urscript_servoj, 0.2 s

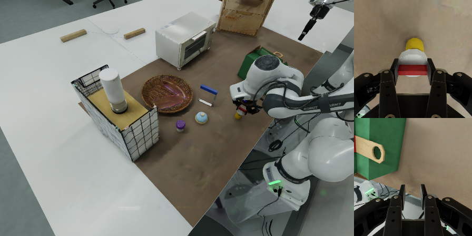R joints 13 -39 -13 -148 24 109 -6, 338 -259 222, -2 50 -86, 5 -86 -50, 26. L joints 5 -33 -9 -163 -26 127 -76, 326 321 63, -1 -26 -96, 100 3 -2, 44. Camera 241 956 716, 35 -45 -82, -73 -68 6
servoj([0.2328, -0.6759, -0.2344, -2.5804, 0.4123, 1.8948, -0.1131]) # right
rq_move(179) # right
servoj([0.0913, -0.5742, -0.1595, -2.8490, -0.4590, 2.2214, -1.3254]) # left
rq_move(128) # left

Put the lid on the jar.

rq_move(180) # right
servoj([0.0862, -0.5605, -0.1634, -2.8677, -0.4742, 2.2694, -1.3160]) # left
rq_move(243) # left
